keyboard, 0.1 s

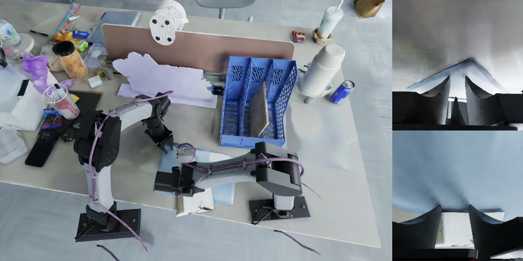R -45 852 250, -7 88 47, 99 1 13, 48. L -134 858 409, 12 98 -14, 79 -1 62, 25. Camera 874, -1 86 50, 100 2 0

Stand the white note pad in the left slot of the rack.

R> a1 s5 q2 L> x1
